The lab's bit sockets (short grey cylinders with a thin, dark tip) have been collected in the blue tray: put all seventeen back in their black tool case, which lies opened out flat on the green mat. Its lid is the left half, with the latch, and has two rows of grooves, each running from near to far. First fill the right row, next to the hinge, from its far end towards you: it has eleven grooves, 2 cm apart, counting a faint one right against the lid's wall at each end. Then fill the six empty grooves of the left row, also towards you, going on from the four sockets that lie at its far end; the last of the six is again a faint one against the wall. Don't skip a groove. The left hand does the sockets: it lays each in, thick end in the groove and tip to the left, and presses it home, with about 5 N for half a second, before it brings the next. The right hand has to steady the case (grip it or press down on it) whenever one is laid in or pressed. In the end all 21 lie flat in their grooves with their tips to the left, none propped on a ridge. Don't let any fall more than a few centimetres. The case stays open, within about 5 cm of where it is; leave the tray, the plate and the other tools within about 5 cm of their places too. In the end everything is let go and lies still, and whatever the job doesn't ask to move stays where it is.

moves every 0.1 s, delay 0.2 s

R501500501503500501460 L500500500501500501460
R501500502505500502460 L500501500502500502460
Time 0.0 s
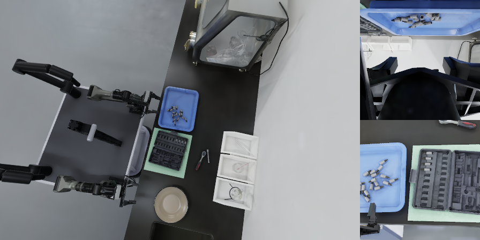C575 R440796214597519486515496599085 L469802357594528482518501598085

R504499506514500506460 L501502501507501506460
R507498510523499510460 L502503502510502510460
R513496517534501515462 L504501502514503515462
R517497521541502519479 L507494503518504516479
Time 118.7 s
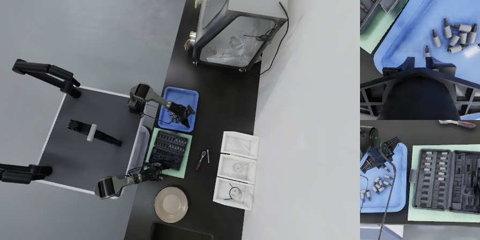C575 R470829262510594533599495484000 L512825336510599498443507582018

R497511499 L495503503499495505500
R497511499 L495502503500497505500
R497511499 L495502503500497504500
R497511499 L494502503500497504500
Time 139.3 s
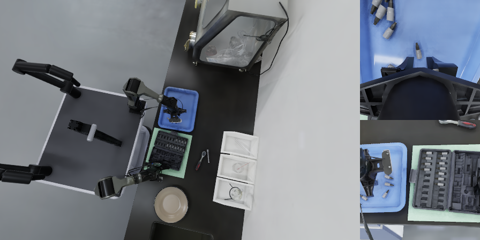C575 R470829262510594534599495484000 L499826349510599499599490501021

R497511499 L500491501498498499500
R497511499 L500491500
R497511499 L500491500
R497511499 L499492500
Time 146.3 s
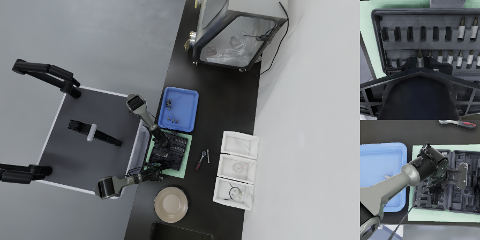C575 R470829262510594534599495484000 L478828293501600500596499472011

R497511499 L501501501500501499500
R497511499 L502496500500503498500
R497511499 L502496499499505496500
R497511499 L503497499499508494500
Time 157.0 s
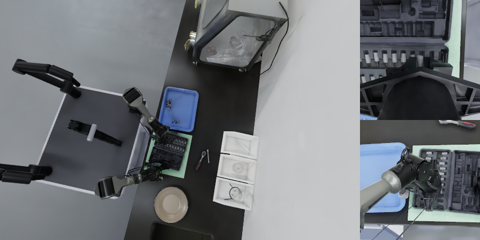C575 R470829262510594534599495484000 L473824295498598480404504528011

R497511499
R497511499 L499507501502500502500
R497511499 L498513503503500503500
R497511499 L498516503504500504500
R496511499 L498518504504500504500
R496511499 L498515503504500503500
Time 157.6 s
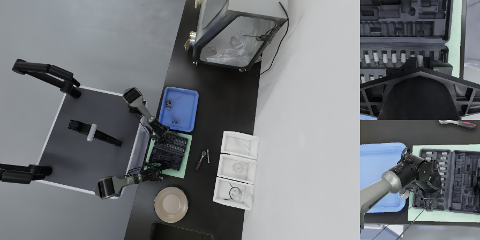C575 R470829262510594534599495484000 L473824295497598481404503528011

R497511499 L499512503503500503500
R497511499 L499509503502500502507
R497511499 L499506502502501501507
R497511499 L500500501501502499500
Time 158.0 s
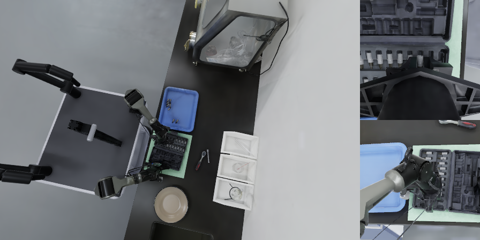C575 R470829262510594534599495484000 L473828295495599483404500528012

R497511499 L501495501501504498500
R497511499 L502496500501508496500
R496511499 L503496500500510493500
R497511499 L507496499500520486500
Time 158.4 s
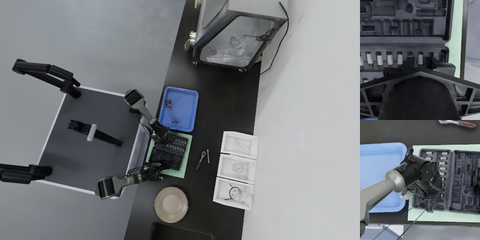C575 R470829262510594534599495484000 L473827294496598483404501529017

R497511499 L509496497500528480500
R497511499 L511498497501534477500
R496511499 L512499497502535476500
R497511499 L511501498503530480500
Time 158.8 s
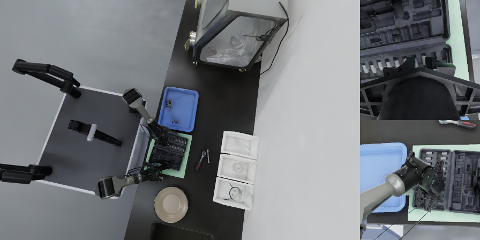C575 R470829262510594534599495484000 L474825293508598480417517553017

R497511499 L509502498503524484500
R497511499 L507501500502515490500
R497511499 L506501501502508494500
R497511499 L505500501501504496500
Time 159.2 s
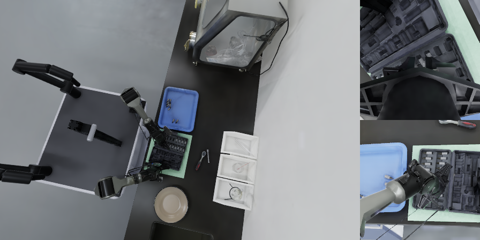C575 R470829262510594534599495484000 L476826292517596479436527572017

R496511499 L505500501501503496500
R497511499 L504500500501503497500
R497511499 L504500501501503497500
R496511499 L503505502502502499500
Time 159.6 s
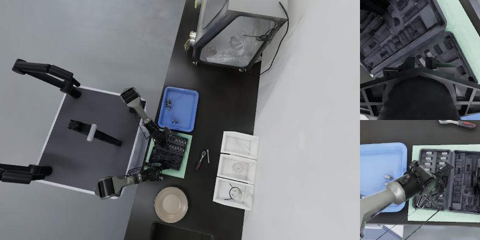C575 R470829262510594534599495484000 L477826292518596479439528574017

R497511499 L502511502
R497511499 L500513503503501501500
R497511499 L500515503504500502500
R496511499 L500512503504500502500
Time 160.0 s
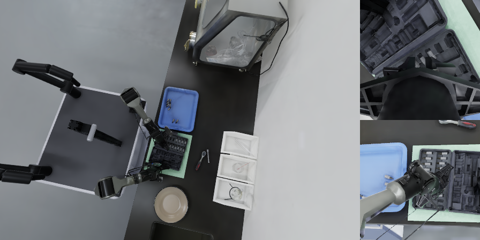C575 R470829262510594534599495484000 L477826292519596479441528575017

R497511499 L500509502503500501500
R497511499 L499509503503500502500
R497511499 L499509503503500502500
R497511499 L499509503503500502500
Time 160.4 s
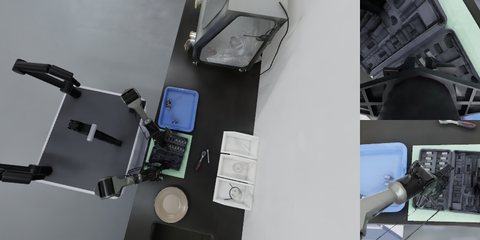C575 R470829262510594534599495484000 L477827292519596480441528576017

R496511499 L499509503
R496511499 L499508503
R497511499 L499508503
R497511499 L499498504502500502483
R497511499 L498488504502500501483
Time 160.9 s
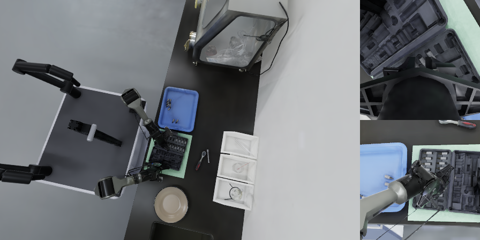C575 R470829262510594534599495484000 L477827292519596480441527576017

R496511499 L499479507500501499500
R497511499 L501470510497503496500
R497511499 L504472526500509494500
R496511499 L505481543504515494500
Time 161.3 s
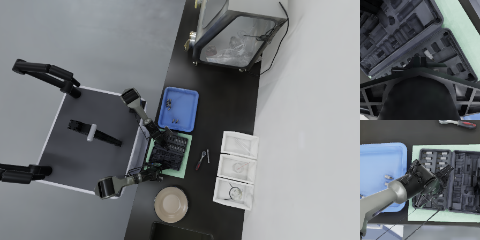C575 R470829262510594534599495484000 L477825293518597481442526577000

R497511499 L506491564510520494500
R497511499 L507496576513524494500
R497511499 L508498584515525494500
R497511499 L508499587515525495500
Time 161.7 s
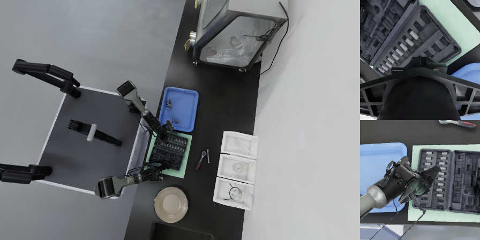C575 R470829262510594534599495484000 L479820307522596482459525588000

R496511499 L507500589515522496500
R497511499 L506500589514520498500
R497511499 L505501589514518500500
R497511499 L505501588514516501500
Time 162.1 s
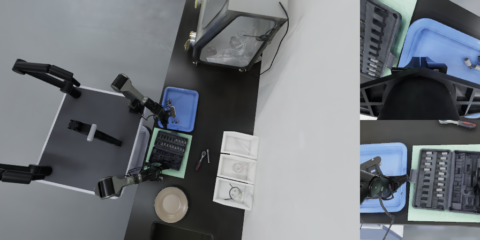C575 R470829262510594534599495484000 L482819336524597492485512598000

R496511499 L504502585512514503500
R497511499 L504502583511514504500
R497511499 L503506571508513507500
R497511499 L504511560505512509500
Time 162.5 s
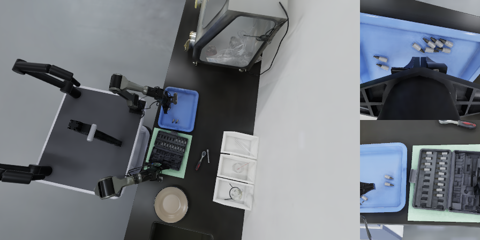C575 R470829262510594534599495484000 L485818366523597502502497600000

R497511499 L502513539502508509500
R496511499 L501513523500505508500
R497511499 L500509510498502505500
R497511499 L499505504498500503500
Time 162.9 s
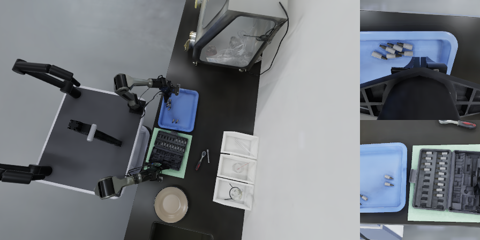C575 R470829262510594534599495484000 L486821386516599507517491598000

R497511499 L499503501498499502500
R497511499 L499502499498498502500
R496511499 L499502499498498502500
R496511499 L499502499498498502500
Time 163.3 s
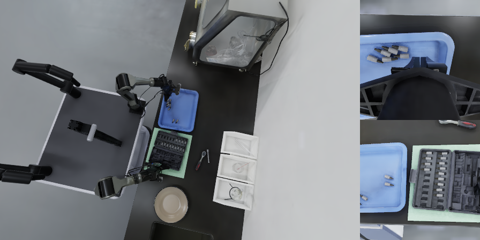C575 R470829262510594534599495484000 L486822387515599506519491598000

R497511499 L499502499498498501500
R497511499 L499502499
R496511499
R496511499
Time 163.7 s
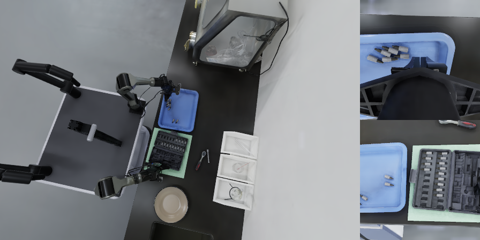C575 R470829262510594534599495484000 L486822387514599505518492598000

R497511499
R497511499 L498507499499500503500
R496511499 L496513498498500506500
R496511499 L494519498497500508500
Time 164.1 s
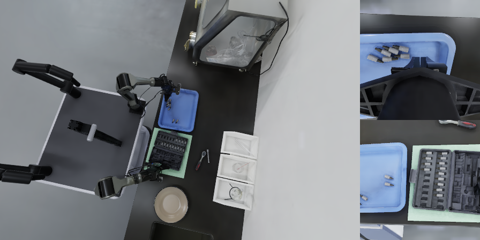C575 R470829262510594534599495484000 L486823387513599505517493598000

R497511499 L493522497497500509500
R497511499 L493520497497500509500
R496511499 L494517498498500508500
R496511499 L496511499499500505500
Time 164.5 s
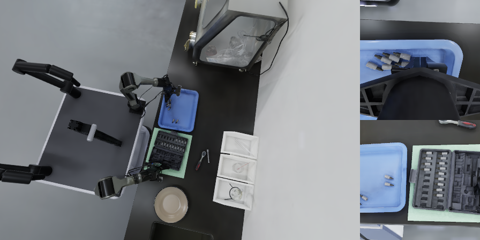C575 R470829262510594534599495484000 L484829386504600502517498598000

R497511499 L497506499
R497511499 L499501498
R497511499 L498499497500498500500
R497511499 L497499492500495500500
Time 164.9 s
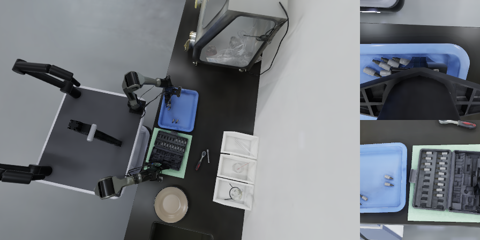C575 R470829262510594534599495484000 L483832386499600500517500599000

R497511499 L496500487500493500500
R496511499 L495500482500491501500
R496511499 L494500478500490501500
R497511499 L493500476500489501500
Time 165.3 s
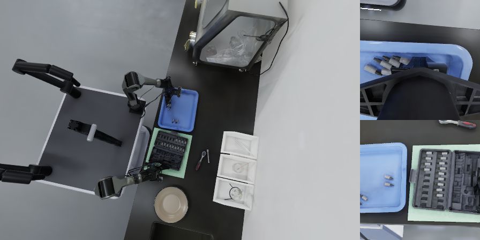C575 R470829262510594534599495484000 L483832384499600500511500599000

R497511499 L493501475500488501500
R497511499 L492501476500488501500
R497511499 L492501476500488501500
R496511499 L492501476500489501500
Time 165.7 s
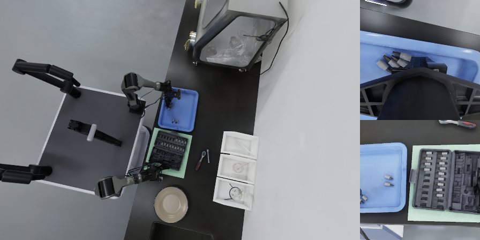C575 R470829262510594534599495484000 L482832377498600501498499600000

R497511499 L492501476500489501500
R497511499 L491501476500489501500
R496511499 L491501476500489501500
R497511499 L491502476499489500500
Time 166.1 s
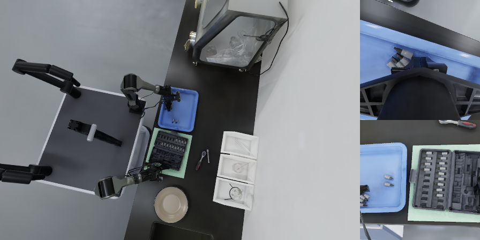C575 R470829262510594534599495484000 L482832370498600501485499599000

R497511499 L491502476500489500500
R496511499 L492502479500490500500
R496511499 L492502480500491501500
R497511499 L492501486500494501500
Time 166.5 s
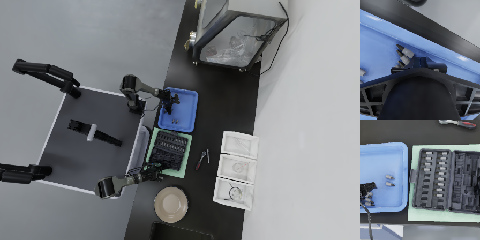C575 R470829262510594534599495484000 L481832363499600501471499596000

R497511499 L492501490500497501500
R496511499 L494501494500497502500
R496511499 L497500496500496501500
R497511499 L502500495500493501500
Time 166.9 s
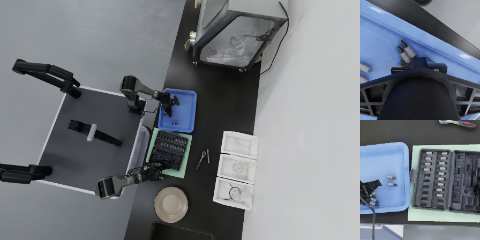C575 R470829262510594534599495484000 L481832359500600501466499594000

R497511499 L508499493500491501500
R496511499 L512498492500489501500
R496511499 L512498492500488501500
R496511499 L511498492500487501500
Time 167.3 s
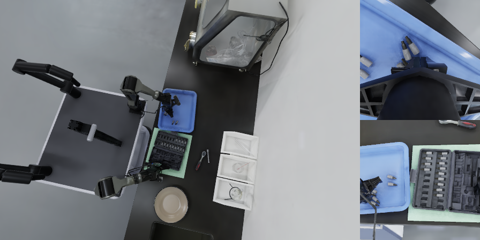C575 R470829262510594534599495484000 L484832358500600500456500590000

R496511499 L511498491500487501500
R497511499 L511498491500488501500
R497511499 L512497492500488500500
R497511499 L508497493500491500500
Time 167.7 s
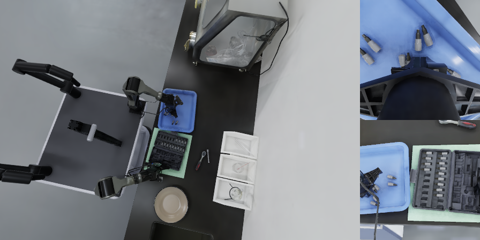C575 R470829262510594534599495484000 L489832356501600500443500582000

R496511499 L505497495500493501500
R497511499 L500498497501496501500
R497511499 L497498498
R496511499 L495491498
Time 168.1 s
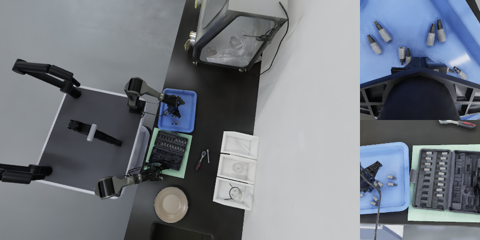C575 R470829262510594534599495484000 L492832354502600500436501577000

R496511499 L495484499501501502500
R496511499 L503468529500490493500
R497511499 L511453560500479484500
R497511499 L515462582502471483500
